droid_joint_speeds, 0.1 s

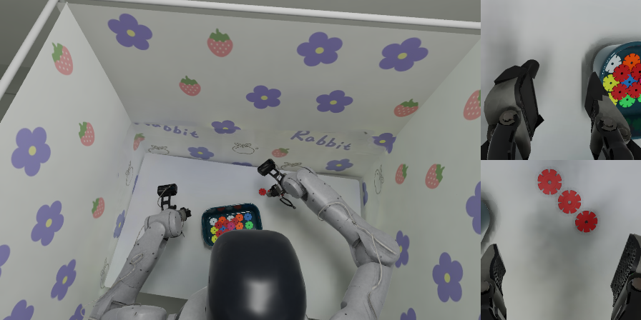R joints -11 -56 7 -77 -17 0 61, 536 -124 127, 27 25 -93, 69 -72 0, 96. L joints 77 -58 -76 -123 63 39 -88, 401 251 160, 45 -3 -89, 18 -98 12, 37. Camera 60 16 1337, 44 1 -90, 5 -100 1

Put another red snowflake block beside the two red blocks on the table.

done
